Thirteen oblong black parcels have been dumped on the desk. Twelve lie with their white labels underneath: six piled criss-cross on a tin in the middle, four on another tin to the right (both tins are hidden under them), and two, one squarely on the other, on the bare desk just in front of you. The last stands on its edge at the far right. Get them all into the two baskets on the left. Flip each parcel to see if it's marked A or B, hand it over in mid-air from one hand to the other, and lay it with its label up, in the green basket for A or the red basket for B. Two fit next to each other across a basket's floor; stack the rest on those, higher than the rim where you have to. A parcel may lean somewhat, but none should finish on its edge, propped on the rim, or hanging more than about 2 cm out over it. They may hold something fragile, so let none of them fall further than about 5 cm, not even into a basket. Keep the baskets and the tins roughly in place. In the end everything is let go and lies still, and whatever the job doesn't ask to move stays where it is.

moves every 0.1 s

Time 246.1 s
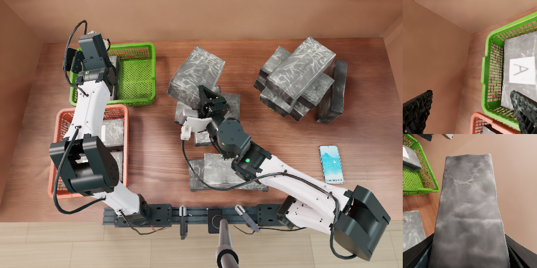C572 R490652331455509589536411527049 L389670372432550554566574515088

R500465501499501515490 L507481478505512496500
R500469502498501514490 L512487475505513495500
R500466503497501516490 L515486470506515494500
R501470502499501514490 L511488478505512495500
R500474502498501513490 L515488477505513495500
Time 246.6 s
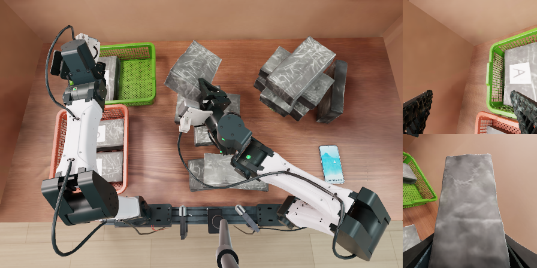C572 R489646333454507589548418531049 L392657365440545566571569517088

R499475503497501513490 L520493475504514494500
R499472504497501515490 L525492470505515493500
R501474502498501513490 L519494477504512494500
R501476501498501513490 L521497477504513493500
R500477501497501513490 L525502475503514491500
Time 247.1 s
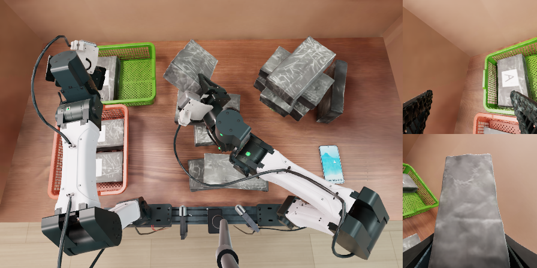C572 R488642334455508589557426536049 L400648357452541577576563514088

R500475502497501515490 L530501470504515490500
R501477501498501513490 L524500478504512492500
R501478501498501513490 L526500478504512491500
R501480501497501513490 L530505477503513490500
R501479501496501514490 L535503473504515489500
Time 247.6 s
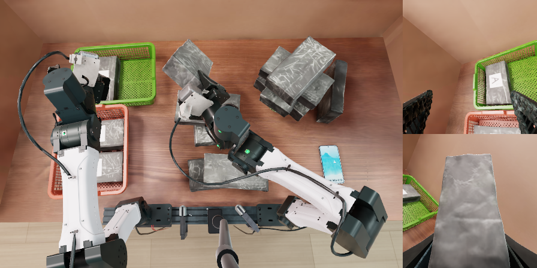C572 R487640335454508589566436540049 L409641347465537586583555510088

R502480500498501512490 L528503480503512491500
R502480500498501512490 L531503482503513490500
R502481500498501512490 L535507482501515489500
R502481500498501513490 L541504478503517488500
R502482499499501511490 L533505484502514491500
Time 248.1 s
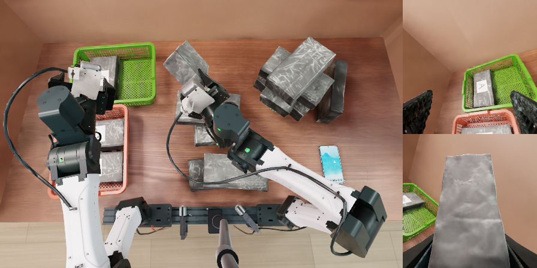C572 R487639335454508588573446543049 L419634338478532592589545505088

R502483499493501523490 L534505484502514490500
R502482499486501535490 L537507484500516488500
R502482499482501543490 L541503481501517487500
R503482499478501550490 L543497479503518486500
R503483499476502554490 L545493479503518485500
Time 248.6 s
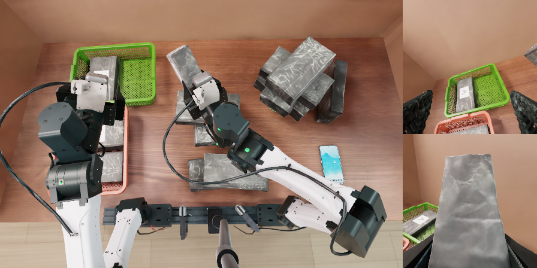C572 R486638335453507588587489548049 L432630331496529596594533493088

R503483499478502551490 L541494482502517486500
R502483499476501555490 L541489482503518485500
R502483498475501556490 L539485482503518485500
R502483498478501551490 L536486483503517487500
R502482498479501549490 L533487485502516488500
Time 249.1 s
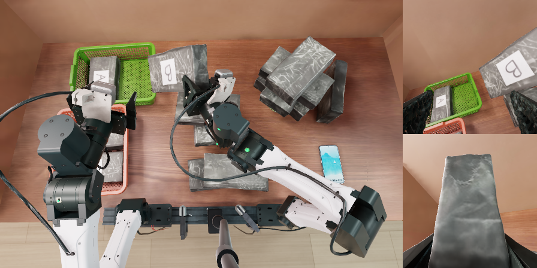C572 R486637335451505587575554538049 L446625325517524596596518479088

R502483498481501546490 L529491486501515488500
R502483498483501542490 L526492487501514489500
R502483498486501536490 L524496489500514491500
R502483498489501529490 L521496490500512493500
R502483498490501529490 L519496490500512494500
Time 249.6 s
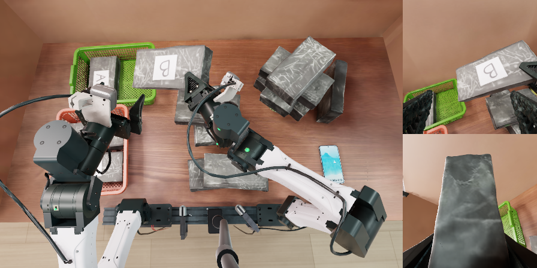C572 R486636335451504587545587522049 L452621322529520594595507469088

R502483498489501530490 L517497490500511494500
R502483498488501532490 L517497491500512493500
R502483498487501533490 L516497491500512493500
R502483498488501533490 L515497491501511493500
R502482498492501524490 L512498492501509495500
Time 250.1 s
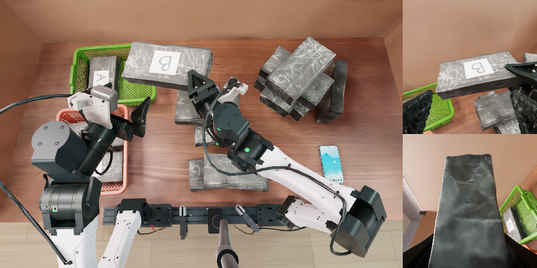C572 R486636335452502587514599505049 L457619320539518590592499460088

R501483498496501516490 L509499493501507497500
R502483498500501510490 L506501495501505499500
R502483498501501506490 L504501496501504500500
R502484498502501505490 L504501496501504500500
R502483498503501504490 L504501496501504500500
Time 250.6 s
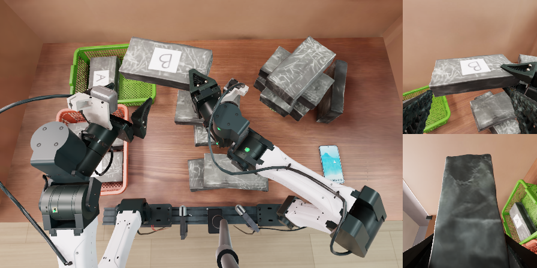C572 R486635335452502588505600501049 L458618319542517589591498458088

R502485498503501503490 L504502496501503500500
R502488498502500502490 L503503498
R502491498 L501505500
R502494498 L500508502
R502495498 L500508502
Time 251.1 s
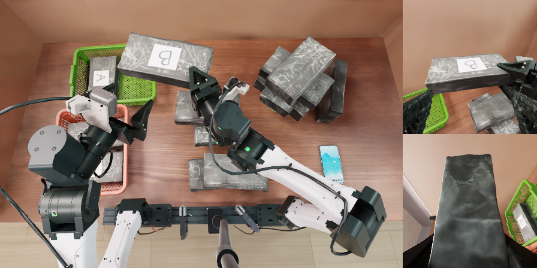C572 R487632336452500588503600502049 L459617318544515588590498456088

R502496498 L500507502
R502496498 L499504502
R501497498 L499502501
hold
hold
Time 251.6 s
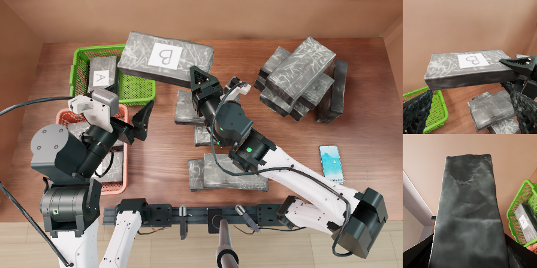C572 R487631335452499588503600503049 L459619318544516588590498456088

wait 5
L500500501490496479500
L500500500480493458500
L500500501472490440500
L500500500468488431500
L500500500466488426500
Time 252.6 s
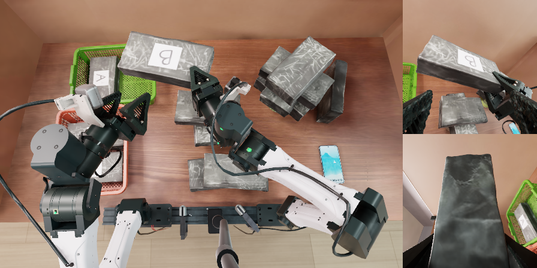C572 R487631335452499588503600503049 L459619318543515589577443472088

L500500500465488424500
L505506505475488439500
L512512510485489455500
L515520514491487467500
L512523518494484472500
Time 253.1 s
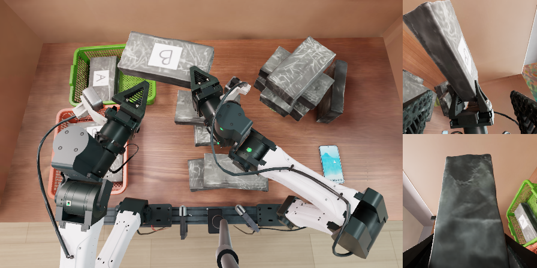C572 R487631335452499588503600503048 L465622322543508590529405494088

L508525520495481474500
L506526522496479475500
L503522524497481479500
L500519527496483483500
L499514529496488489500
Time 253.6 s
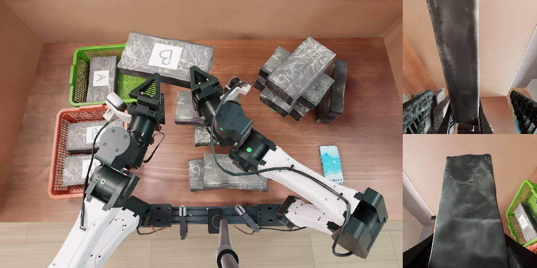C572 R487631335452499588503600503048 L470629331527499596505400498088

L502509529497493493500
L504504527498496496500
L505501526499498497500
L502495520500499497500
L501487514502499497500
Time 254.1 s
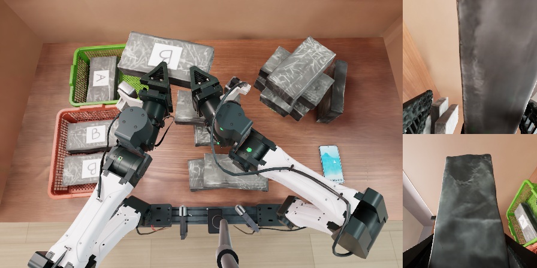C572 R487631335452499588503600503048 L472638343522505597503400504088

L501482507503500496460
L501479503504500496460
R500498500 L501484501502501497460
R501497501 L501492501500501498460
R500497501 L501491501500501498460
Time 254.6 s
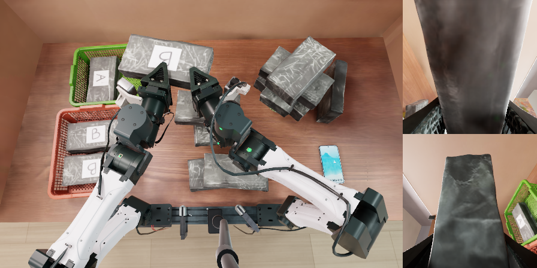C572 R487632335452500588504600502048 L472634344522502598502400501049

R500498500 L501492501500501498460
L501494501500501498460
R500501501500501501540 L501496501
R500502501500501500540 L501496501
R500505501499500499531 L500496500
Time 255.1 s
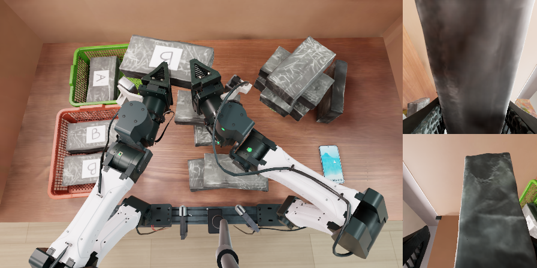C572 R487628335453495588499600505087 L472635345522505597501400505048

R500512501497500497500 L500489498503500499490
R499512500498500497500 L499489498504500500490
R498510500498500497500 L499489498504500500490
R499509500 L499489498503500500490
R505508490 L494492499
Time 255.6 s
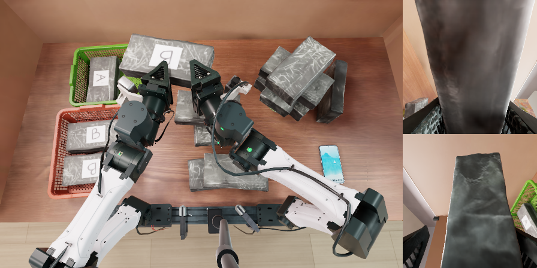C572 R487630335453497588501600504088 L472634345522503597500400503048

R510506480 L489493500
R514507472 L484498501
R515507470 L484501500
R510510481510501477500 L481508497499500501490
R505512491521502456500 L479516494
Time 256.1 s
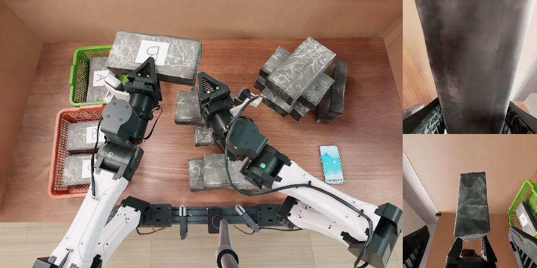C572 R492628326452496588508599509088 L463631345519500598498400500048

R500514498529502438500 L476527491496499502490
R498515498534502429500 L475541490493499503490
R498513498536501425500 L475548491492499503490
R498513498537501423500 L475550491491500502490
R498511498538501423500 L475548491491500502490
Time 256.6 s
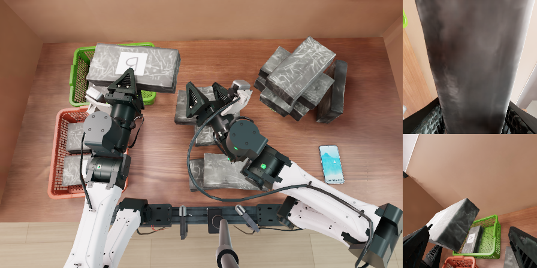C572 R492630325453500588575552541088 L449638342513502599499400502048

R498511498538501422500 L476546490492500502490
R504519498530498438500 L477547489492501502490
R510526499522495454500 L477548489492501501490
R516532499517492465500 L477547490492501501490
R519531501515489470500 L478546490492501500490
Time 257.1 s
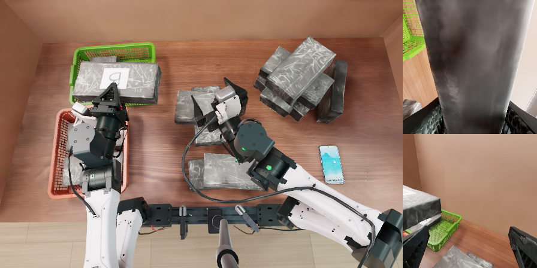C572 R498637326452503588586483548088 L434649338506508600499400508048

R519531499514487472500 L478545489493501500490
R518529497513485473500 L478545489493501500490
R517529496514483474500 L479544488493502500490
R517528495514482475500 L479545489492502500490
R516530494514482476500 L479546489492502499490
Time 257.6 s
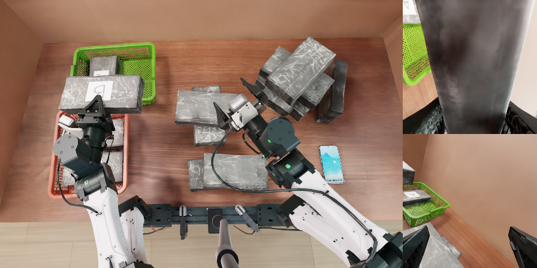C572 R511646328444506583570450551088 L420659333500512599499401512048

R515529493515481476500 L479548490492502499490
R515529493515481477500 L480548489492502498490
R515530492515480477500 L480548488492502498490
R514532491516480478500 L480547488493502498490
R513533490517480479500 L480547488493501497490
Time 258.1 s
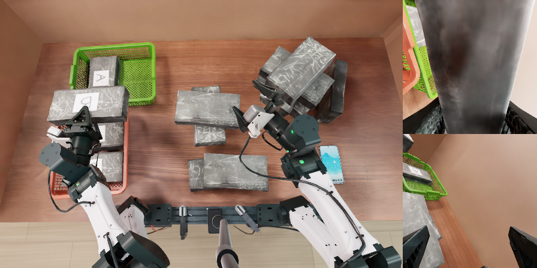C572 R523654329434507575546424547088 L405670329494517598499401517048

R511538490516480479500 L481547488493501497490
R511543491515480479500 L482547487493501496490
R511545490516480480500 L482547487493501496490
R511546490516480481500 L482546487493501496490
R508550489516480482500 L485543487494501497490
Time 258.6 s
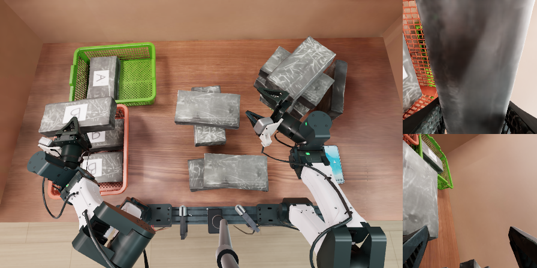C572 R532666331424509565517407533088 L392682325489523597496403523048

R507552488517481483500 L487538488495501497490
R504552487517482485500 L497527492497503498490
R503548487515484488500 L505519496498504498490
R501542488512486490500 L509511499499504499490
R500532488508490493500 L509511499499503498490
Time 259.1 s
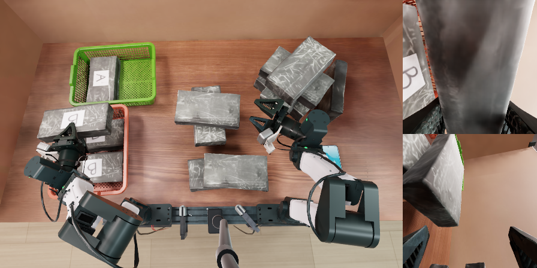C572 R535682331416512554496401515088 L388688323489525596496403525048

R499526489507492495500 L508511498499503497490
R500523490505493496500 L508512498499503497490
R501525491502494497500 L508511498499502497490
R501522491502495498500 L506510498499501497490
R500520491502495498500 L505508498
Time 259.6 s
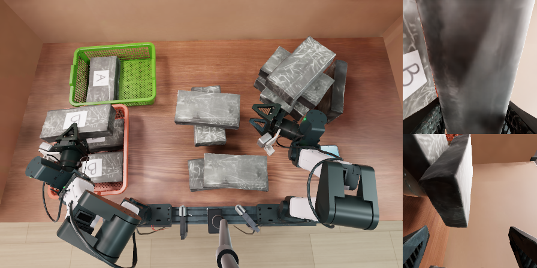C572 R535688330414512550490401506088 L389689323491526596495403525048

R500519491501496498500 L503506498
R500519491501496499500 L502503499
R501519492500496499500 L501502499
R501517491498497500500
R500513491498497500500
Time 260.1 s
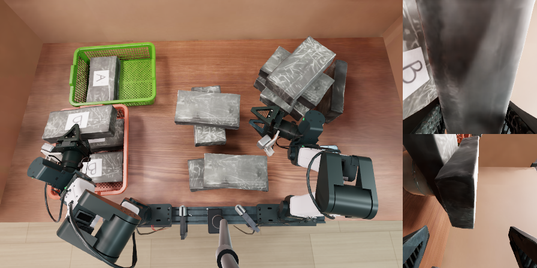C572 R535691330413512548487401501088 L390691323492526596494404526048

R500510492497498500500
R500510492497498501500
R500509493497498501500
R500509493497498501500
R500508493496498501500
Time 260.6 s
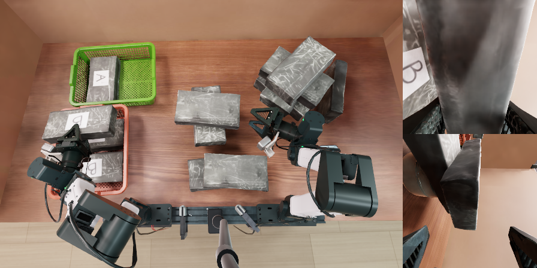C572 R535692329412512547487401502088 L390691323492526596494404526048

R500505495
R500503497
R500502499
hold
hold
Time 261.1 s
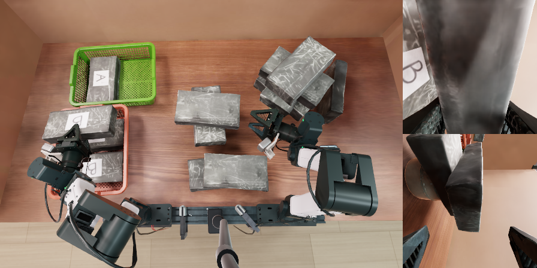C572 R535693328412513545487401503088 L390691323492526596494404526048

hold
R492501504 L499511503500503500490
R484502508 L499521505500505500490
R476503513 L499533506499505499490
R471503517498501500500 L501537505499505500490
R473501520 L502531504499503500490
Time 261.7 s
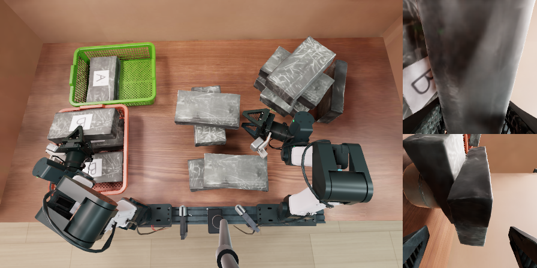C572 R527696329411513543487401503088 L388700324495526596495404526048

R476497523 L503525503
R478496522501503500500 L503513502
R479495520501503501500 L503507502498502500490
R480495519501503501500 L503501503494502500532
R481495518501503501500 L502498505491502501532
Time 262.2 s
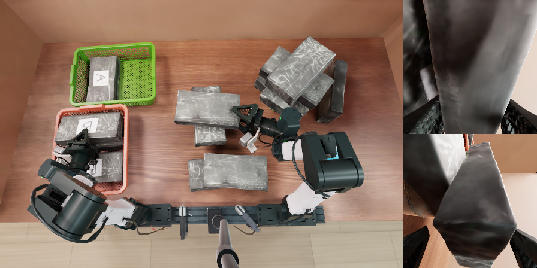C572 R519698334411514542487401504088 L391708323498532595489406531066

R485494516501503501500 L497492506489501504534
R489492514501503501500 L491488507488501508511
R492491512502503501460 L490493504485500508505
R494489511502502501460 L490497501483500509500
R494488509502502501460 L489497498484500509500
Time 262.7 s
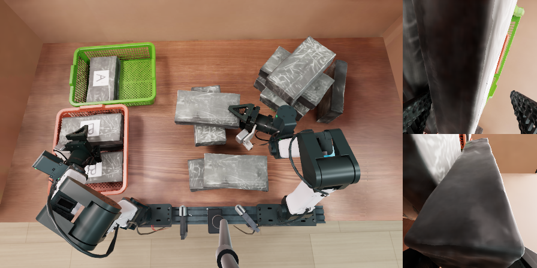C572 R517696336411512543487401501050 L393709322503550586485415550088

R494492506499502500460 L489498496486501510500
R494490506499502500460 L488497495490501510500
R494488506500502500460 L489496495493500509500
R494486506 L490494493495500508500
R494484506 L491491491497500507500
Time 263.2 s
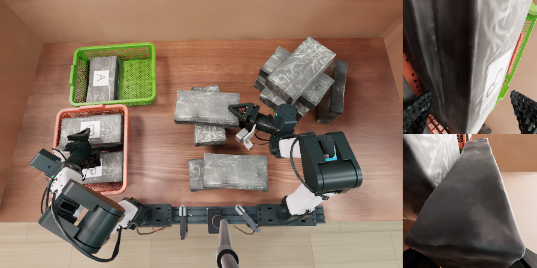C572 R517695336411514543487401505050 L393711318503560580488421560088

R494477506 L490482487499500507500
R494470506503501501490 L491475484500500507500
R492461506503501502490 L492461486501502509500
R491457507502501502460 L494451489503504510500
R484454507500501505460 L501447497505509514500
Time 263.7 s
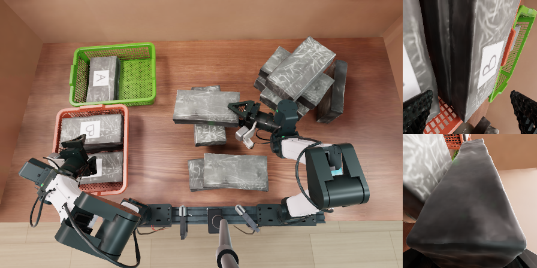C572 R516691336411518543486402512048 L394702310502562578488423562088

R477451507499500508460 L509450503506513516500
R472456506493500510490 L519457509507517518500
R471461505488500511490 L525461514508520519500
R471461505487500512490 L530463516509522520500
R471460505486500513490 L531464516509523520500
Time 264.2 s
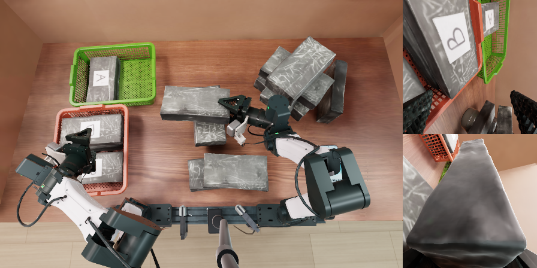C572 R506684335409516538495404527048 L404689312508556582514418555088

R473461505485500513490 L531465515510522520500
R474463505484500513490 L530465515510522520500
R475465505484500512490 L530466513510522520500
R475467505483500512490 L530467513511521519500
R477469505483500512490 L529468512512521520500
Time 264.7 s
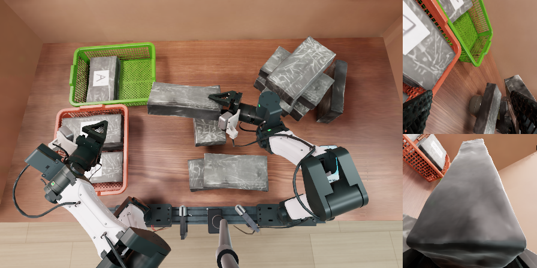C572 R498677334406512533505412548048 L418680317520549585544418537088

R478471505482500512490 L528468512512521519500
R479473505482499511490 L527468512513521520500
R480473505482499512490 L526468512514521520500
R482473505482499512490 L526469511515520520500
R483474504482498511490 L525469510515520519500
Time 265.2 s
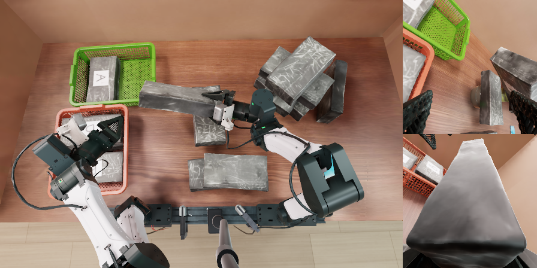C572 R492675334405511528513429569048 L429672320533543584567426511088

R484474504482498511490 L524470509516520519500
R485473503483497511490 L523470509516519519500
R487475502484497511490 L523471508517519519500
R488476501485496510490 L523471508518519519500
R489478500467497513490 L521473507519519518500
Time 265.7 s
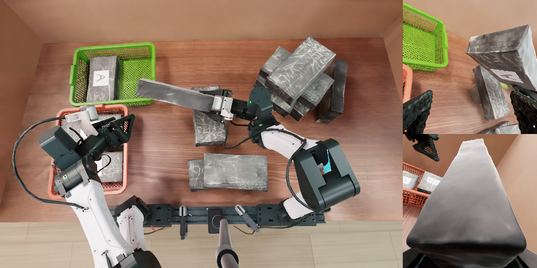C572 R490674334404508525518451585048 L439665323545535582579441482088

R490478500450498516490 L520474506519519518500
R491477500460499514490 L514479504514514513500
R491477501453499516490 L514480505514514513500
R491478501450499516490 L513480505515514513500
R491478501456499515490 L512481505514513512500
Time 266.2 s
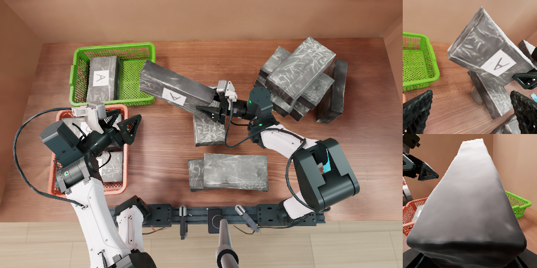C572 R490673334403507522523513596048 L444661324555529578581457460088

R491478501456499515490 L511482504514512511500
R491478501454499515490 L511482504515513511500
R491478501454499515490 L511483503515513511500
R491478501446499517490 L511483503517514512500
R491478501438499519490 L511482503520516514500
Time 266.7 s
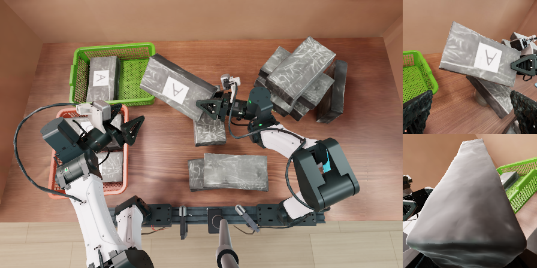C572 R490671333402505521518572567048 L447659325562524575578474443088

R491478501431499520490 L510484502520516513500
R491478501428500521490 L509485502521516513500
R491477501449499516490 L507485501516512510500
R491477501471499511490 L505486501511508507500
R491477501489499507490 L503486501508505505500
